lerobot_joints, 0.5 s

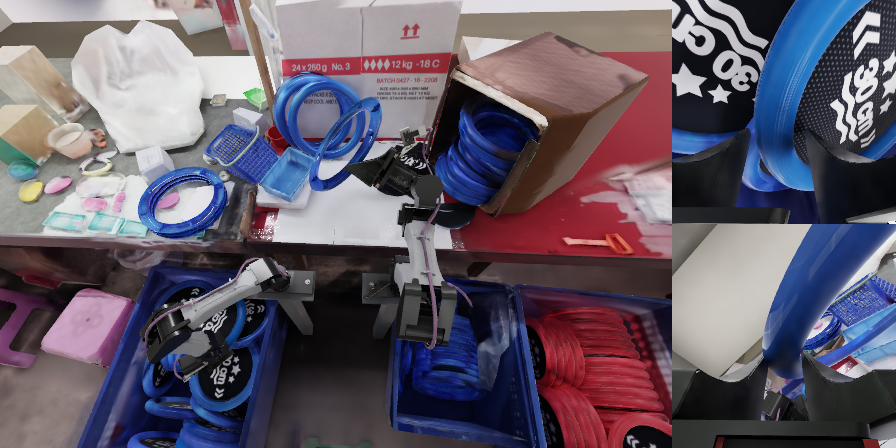R joints -4 42 26 53 -63 77, 188 -35 344, 42 86 27, 73 -15 -66, 35. L joints 128 173 73 23 16 -8, -157 474 -342, 8 35 -93, 71 64 30, 58. Camera -299 -40 866, 52 6 -85, 5 -100 -4
{"right_j1.pos": -4.0, "right_j2.pos": 41.8, "right_j3.pos": 25.5, "right_j4.pos": 53.3, "right_j5.pos": -62.9, "right_j6.pos": 77.1, "right_grip.pos": 40, "left_j1.pos": 128.1, "left_j2.pos": 172.8, "left_j3.pos": 73.1, "left_j4.pos": 22.9, "left_j5.pos": 16.3, "left_j6.pos": -7.8, "left_grip.pos": 66}

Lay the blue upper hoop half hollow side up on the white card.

{"right_j1.pos": -4.0, "right_j2.pos": 41.8, "right_j3.pos": 25.5, "right_j4.pos": 53.3, "right_j5.pos": -62.9, "right_j6.pos": 77.1, "right_grip.pos": 0, "left_j1.pos": 130.6, "left_j2.pos": 147.9, "left_j3.pos": 55.8, "left_j4.pos": 15.2, "left_j5.pos": 17.9, "left_j6.pos": -2.9, "left_grip.pos": 67}
